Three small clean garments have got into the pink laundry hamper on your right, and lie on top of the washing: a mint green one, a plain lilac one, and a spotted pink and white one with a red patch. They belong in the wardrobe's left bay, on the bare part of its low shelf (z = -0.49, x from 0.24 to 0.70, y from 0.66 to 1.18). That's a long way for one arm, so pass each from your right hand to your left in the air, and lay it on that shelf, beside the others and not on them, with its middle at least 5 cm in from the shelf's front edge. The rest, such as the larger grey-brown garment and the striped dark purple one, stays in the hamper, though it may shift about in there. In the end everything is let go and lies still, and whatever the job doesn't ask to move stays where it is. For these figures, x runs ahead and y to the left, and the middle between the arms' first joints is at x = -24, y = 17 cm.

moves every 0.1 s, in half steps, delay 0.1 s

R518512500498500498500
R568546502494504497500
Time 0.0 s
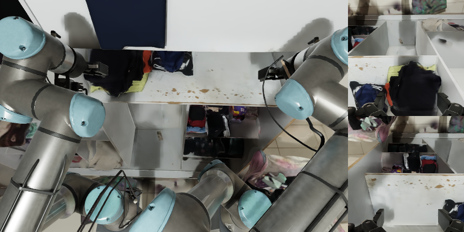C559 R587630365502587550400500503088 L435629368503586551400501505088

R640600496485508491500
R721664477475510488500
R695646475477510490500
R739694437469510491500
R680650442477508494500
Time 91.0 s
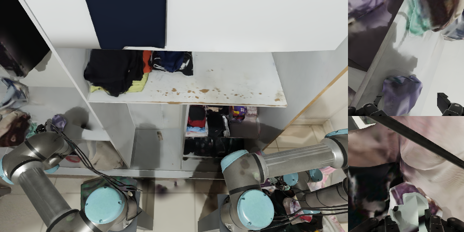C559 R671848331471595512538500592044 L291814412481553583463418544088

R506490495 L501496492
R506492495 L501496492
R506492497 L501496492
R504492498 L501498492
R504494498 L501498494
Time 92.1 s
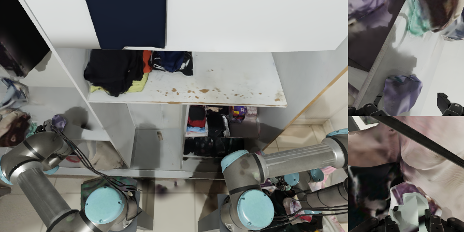C559 R671846331471595512538500592044 L292813410481553583463418544088

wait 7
R500498502
R508486503500504498490
R519468508498508496490
R533442513497516494490
R546414520495524492490
R558386525495530490490
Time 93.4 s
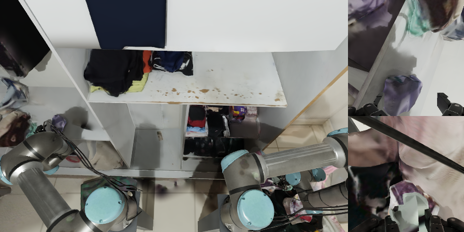C559 R673844331472595512540500592044 L292813410481553583463418544088

R565360530495538488490
R569334534497546488490
R571312536497552486490
R568290540499558484490
R562270541499564484490
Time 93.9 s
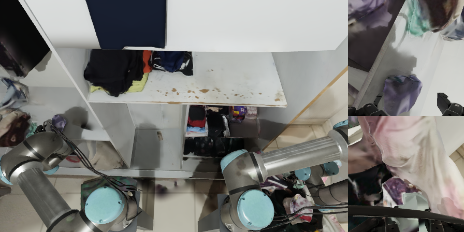C559 R683821335481597514559499581044 L292813410481553583463418544088

R552254542501568484490
R540240543505572484490
R525298532505556488490
R513292533507558487490
R499286530509562487490
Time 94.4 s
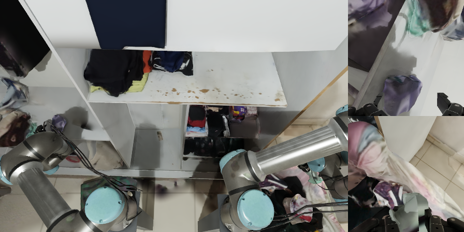C559 R691786341495598519582493557043 L292813410481553583463418544088

R485264531513570487490
R469246531517578486490
R470302525513560489490
R456300522517562490490
R441302519521564490490
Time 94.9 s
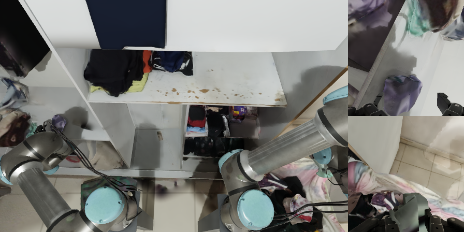C559 R690753345509597524596485525043 L292813410481553583463418544088

R423290519525572490490
R405286516531576491490
R391292514534578493490
R380304508538578495490
R372322505540576495490
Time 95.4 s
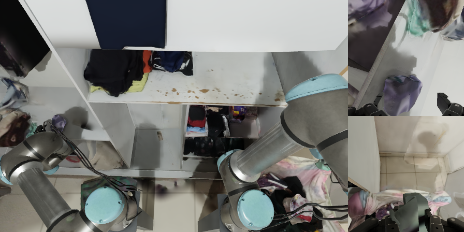C559 R679722347524592530597479487043 L292813410481553583463418544088

R368340502542572496490
R365360500544568498490
R365380498546564500490
R369398495546560500490
R375416493544556502490
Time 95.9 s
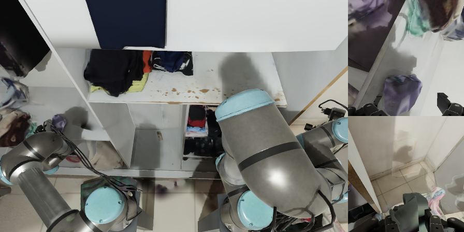C559 R660698348539584538584485448043 L292813410481553583463418544088

R383432492544552502490
R393446493540546502490
R405458494538540503490
R415468495534534503490
R427476494532530503490
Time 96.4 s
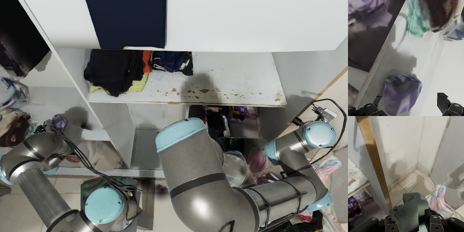C559 R643687346549576544567499426043 L292813410481553583463418544088

R439484495526524504490
R453488496522518504490
R466494499516514503490
R478496500510508503490
R488498499506504501490
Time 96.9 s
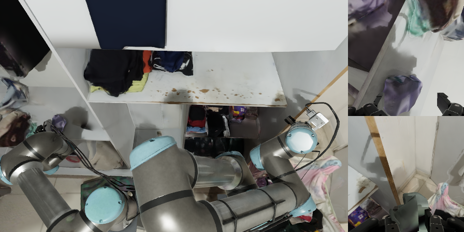C559 R635685346553571547558510419043 L292813410481553583463418544088

R492498501
R496500500
hold
hold
hold
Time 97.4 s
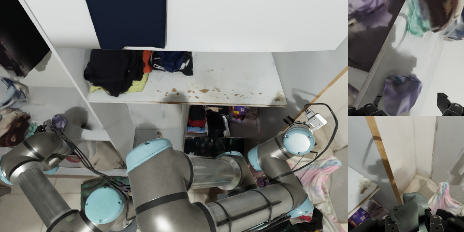C559 R633685346553570548557512419043 L292813410481553583463418544088

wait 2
R500500502
R497498508502502502490
R493496517507504505490
R490492527511506509490
R485488539515506513490
R480484552520508518490
R474482565522510522490
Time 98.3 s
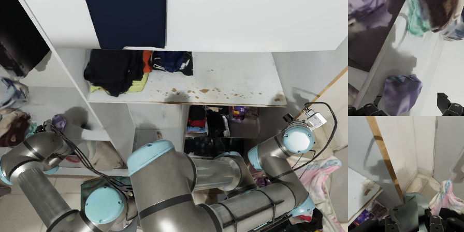C559 R632684349552570550555518418043 L292813410481553583463418544088

R467482577527512528490
R460482588529514532490
R452482599531514535490
R445484607532516539490
R436486616532516543490
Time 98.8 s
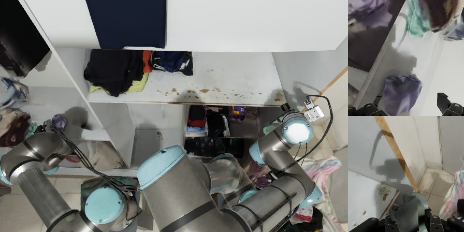C559 R627682360545569556545536419043 L292813410481553583463418544088

R426488623532518547490
R415492628532518549490
R405496631531518554490
R393502634529518556490
R383506635527518558490
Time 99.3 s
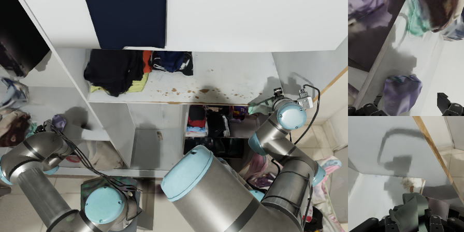C559 R616680378533569564526559423043 L292813410481553583463418544088

R373512632525518560490
R363516628523518560490
R354520623519518561490
R348524616517518561490
R345528608513518559490
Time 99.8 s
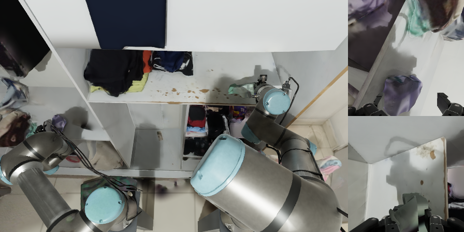C559 R597682398518568571499572431043 L292813410481553583463418544088

R342530598511516557490
R345532588509516553490
R348534578507514552490
R355534567504514548490
R366532556502512542490
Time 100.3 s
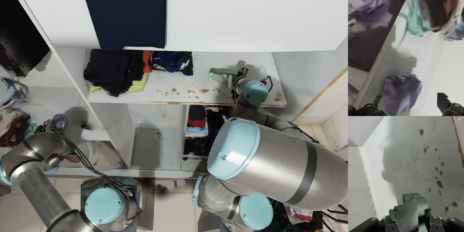C559 R574687412504567574472572436043 L292813410481553583463418544088

R380530547501510538490
R397526537501508530490
R416520527500506524490
R439514519500504518490
R461508511501504512490
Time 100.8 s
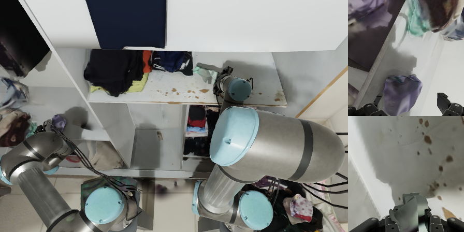C559 R557692419496567574456565438043 L292813410481553583463418544088

R477504508501502506490
R488502505
R494500503
hold
hold
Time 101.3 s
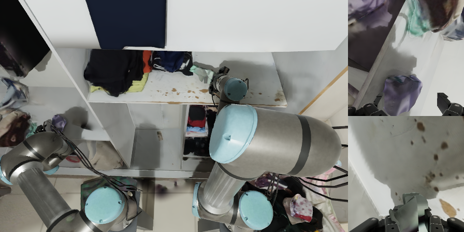C559 R553692420494567574453564439043 L292813410481553583463418544088

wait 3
L500500500498502498500
L506496495495502494500
L513488489491506487500
L522474480484508477500
L535460469479512468500
L554448453474514458500
L575432437471516448500
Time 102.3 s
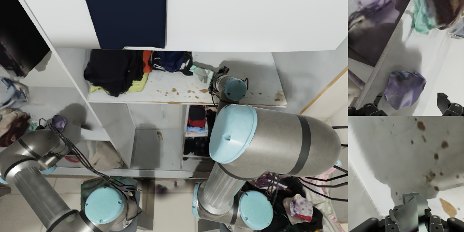C559 R553692420494567574453564439043 L294812408486558580459423549088

L599414417469516441500
L625394397468516433500
L652374378469516426500
L677356362471514422500
L643382389479510440500
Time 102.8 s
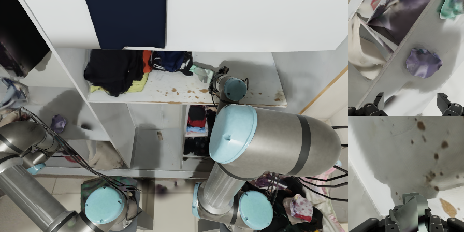C559 R553692420494567574453564439043 L310799395515571569442450565088

L658370382480506437500
L674360374482504435500
L640388399485502449500
L659372390485502443500
L670364383487500441500
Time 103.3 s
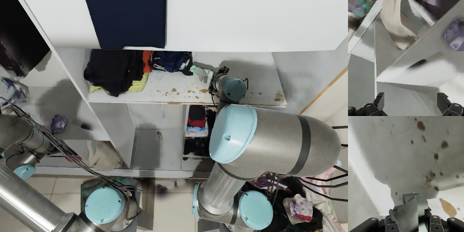C559 R553692420494567574453564439043 L332782378540569560433476571088

L688352373486498437500
L650382401490496451500
L650382403490496451500
L641390409492494455500
L635394414492494457500
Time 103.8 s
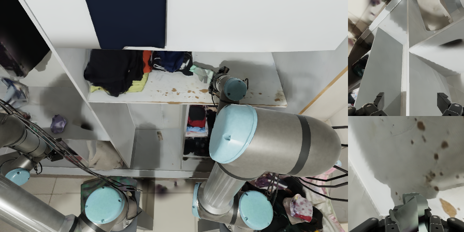C559 R553692420494567574453564439043 L358762360559558556430503571088

L620406423493494462500
L593428442495494470500
L561452463496496480500
L536472479499498488500
L517484490
